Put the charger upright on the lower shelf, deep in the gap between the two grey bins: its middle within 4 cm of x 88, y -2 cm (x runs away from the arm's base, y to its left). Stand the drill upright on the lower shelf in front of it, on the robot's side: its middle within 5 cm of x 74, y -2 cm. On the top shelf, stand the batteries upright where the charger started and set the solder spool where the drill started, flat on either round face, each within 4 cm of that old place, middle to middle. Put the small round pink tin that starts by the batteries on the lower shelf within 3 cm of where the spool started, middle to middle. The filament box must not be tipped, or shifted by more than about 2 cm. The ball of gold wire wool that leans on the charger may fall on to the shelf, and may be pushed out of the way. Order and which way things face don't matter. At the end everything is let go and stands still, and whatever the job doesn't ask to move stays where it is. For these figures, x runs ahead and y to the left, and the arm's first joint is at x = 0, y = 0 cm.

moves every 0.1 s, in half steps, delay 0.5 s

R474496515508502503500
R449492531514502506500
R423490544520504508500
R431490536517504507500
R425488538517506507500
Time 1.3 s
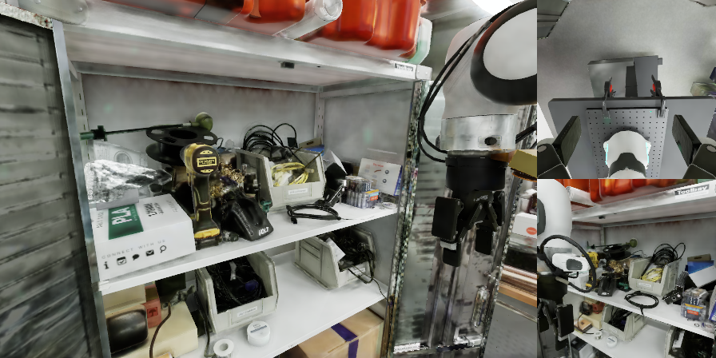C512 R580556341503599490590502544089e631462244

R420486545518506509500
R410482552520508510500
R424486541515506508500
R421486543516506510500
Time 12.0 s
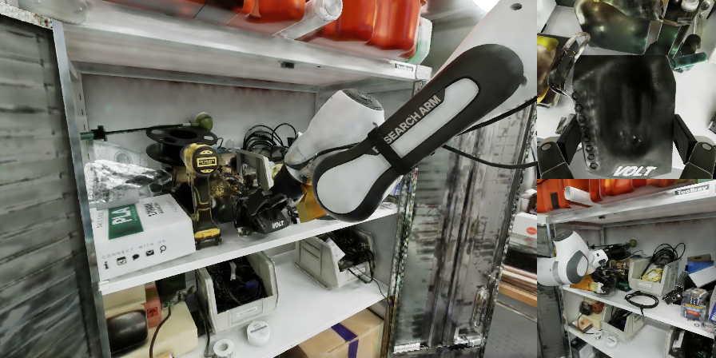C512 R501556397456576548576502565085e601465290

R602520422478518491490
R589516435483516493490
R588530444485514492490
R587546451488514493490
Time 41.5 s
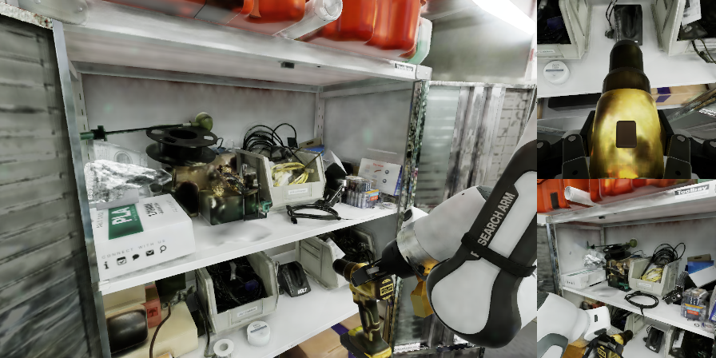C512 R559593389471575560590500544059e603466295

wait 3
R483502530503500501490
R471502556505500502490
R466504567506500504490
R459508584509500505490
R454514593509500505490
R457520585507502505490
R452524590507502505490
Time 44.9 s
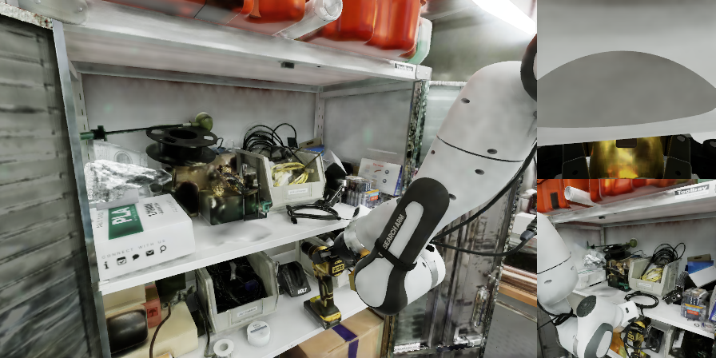C512 R542600424468566568590498544060e589486317

R496504500
R499504498
R501504497
R503504496
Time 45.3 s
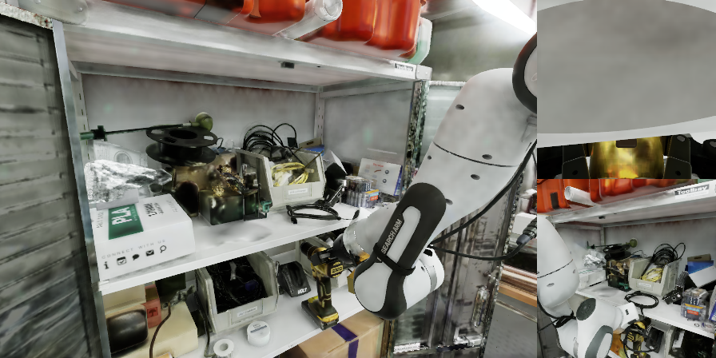C512 R541601425467564569590500543060e588487318

R503504496
R503504496
R503504496
R503504496
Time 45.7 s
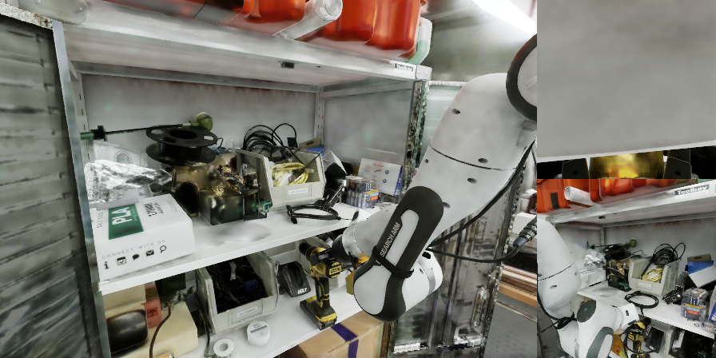C512 R541602425466564569590500544059e588488319

R503504496
R503504496
R503504496497500499529
R503504496497500499529
R503504496497500499529
R506520490494502496521
R509536482491502495512
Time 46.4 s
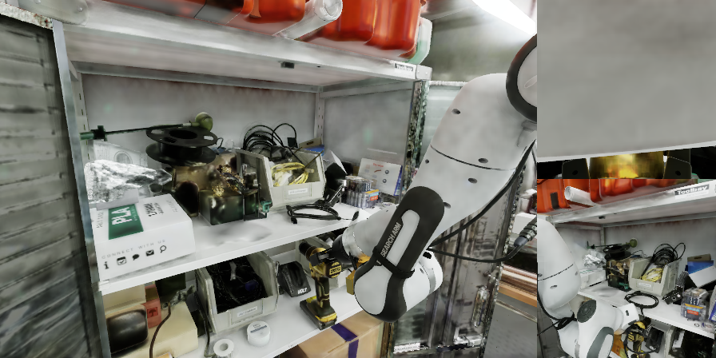C512 R541602425466564569590500544059e588488319

R511540481491502495500
R510536484491502495500
R506526488494502496500
R502514495
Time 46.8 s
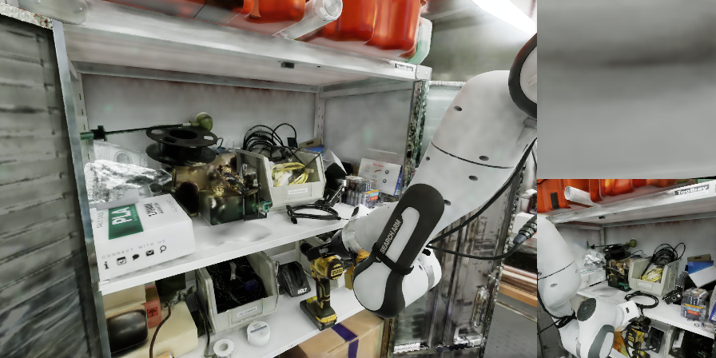C512 R539597427465561571590500544086e589487319

R499506498
hold
hold
hold
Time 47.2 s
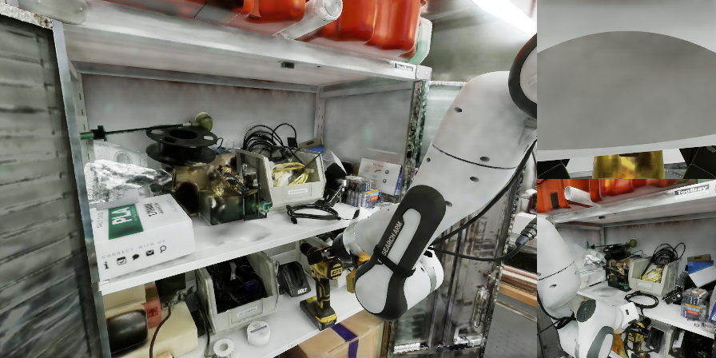C512 R541602425466564569590500544089e588488319

R513500476497500499500
R528502449494500496500
R536500441493500495500
R544494421491500495500
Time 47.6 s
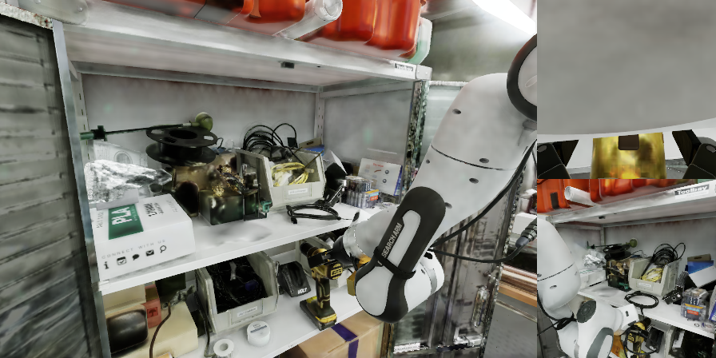C512 R541602425467564569590500544089e588488319

R549488412491500495500
R545482418493500495500
R547480413493500495500
R547480409493498495500
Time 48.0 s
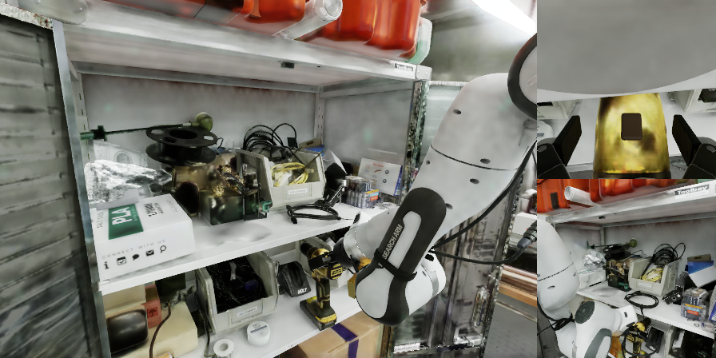C512 R542604421467566567590500543089e589487318

R542480417493498495500
R517490416494488492500
R491498418493480490500
R475502421493474490500
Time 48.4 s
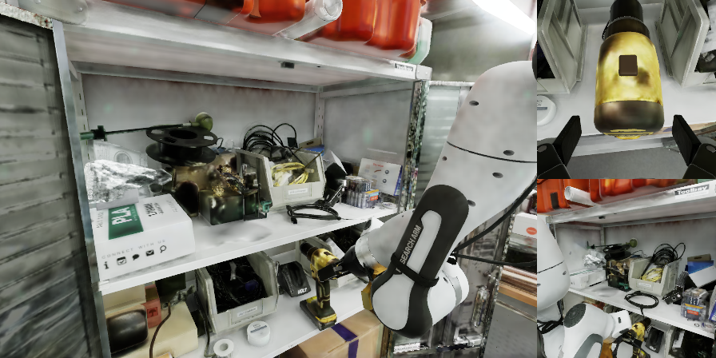C512 R548606410469571564591501542089e591482314

R453510430492468488495
R438512441494464487495
R428514448494462487500
R446506466498470492500
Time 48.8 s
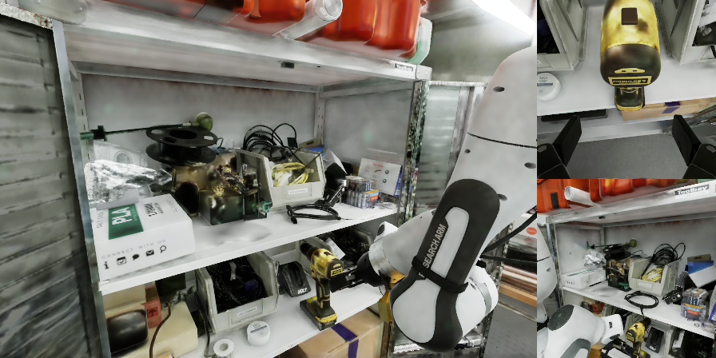C512 R550607398470575559589501545089e592478310

R440508473498470492500
R436514478498468492500
R423522473496462491500
R439516485498470492500
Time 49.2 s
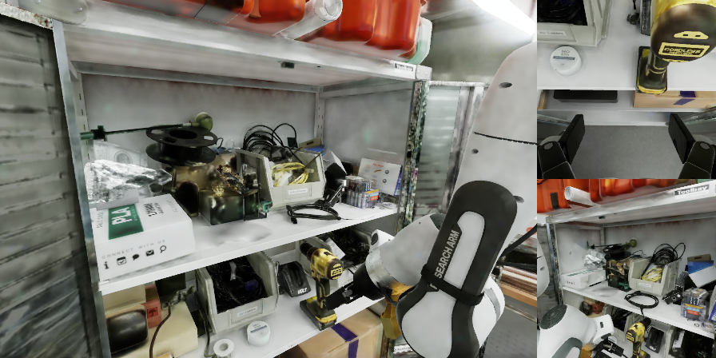C512 R541611388465579550582500557083e592477308

R437522493499472494500
R431528495500470496500
R419536493500466496500
R435530498501472497500
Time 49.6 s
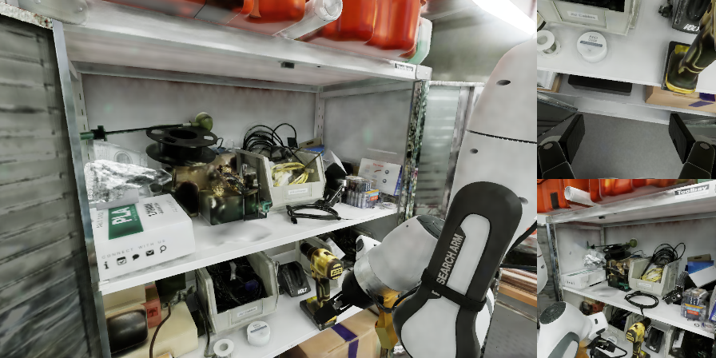C512 R532614381462582542573499568083e590477308

R432534506502472499494
R426536511503470501494
R415542512501468502495
R432534515503474501500
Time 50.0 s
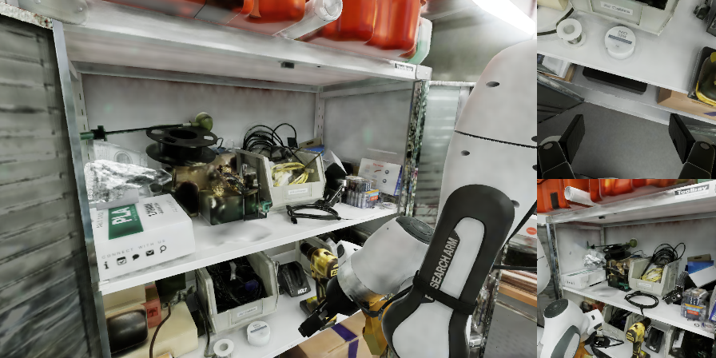C512 R524617378459584536566499575083e589479310

R429536523504476505500
R422538527505476506500
R416542527506474508500
R429536528505478506500
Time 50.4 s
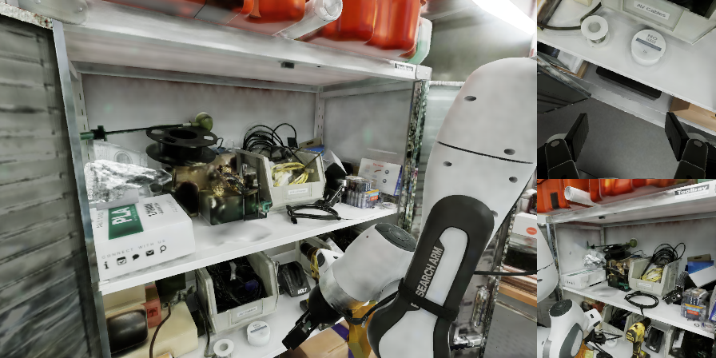C512 R513622376456584530556500583077e587484315

R436534533506480508500
R445528533506482508500
R449524533506484508500
R455520531505486506500
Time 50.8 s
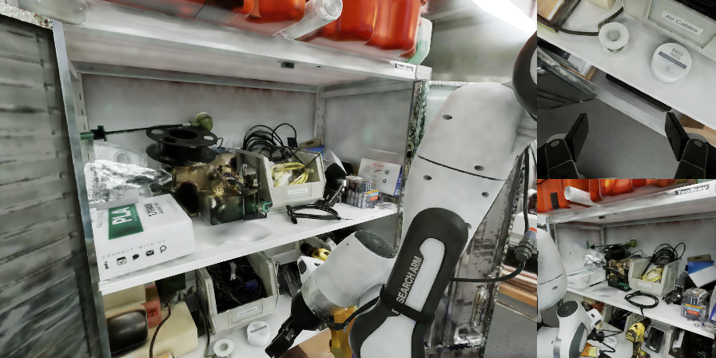C512 R503627376452584526548500588077e585491320

R462516527505488506500
R467512525505488506500
R471510523505490506500
R475508521504490505500
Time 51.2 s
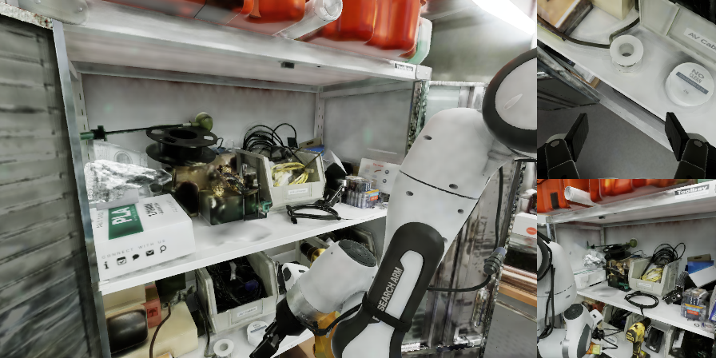C512 R495632378448582523542501591077e584499326

R476508520504490505500
R476506520504490505500
R482504518506492504500
R488502517506492504500
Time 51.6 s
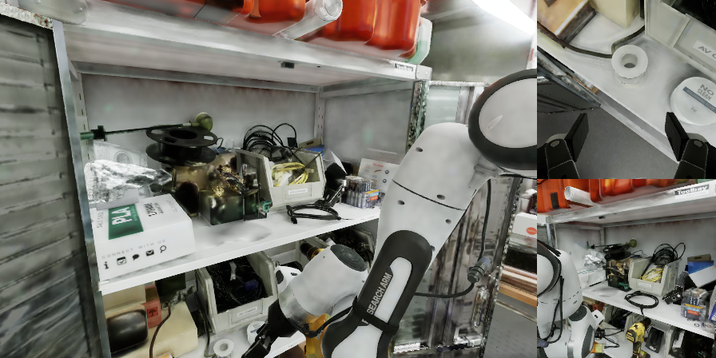C512 R491634380445581522540502592077e584504329

R491500513505492502500e511516513
R493498512505492502500
R493496512504494503500
R495496513504496503500
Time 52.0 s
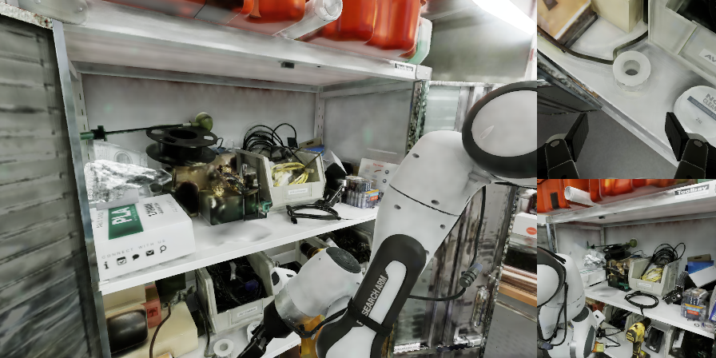C512 R488635381444580521538502592077e584507330

R497498512
R499500507
hold
hold
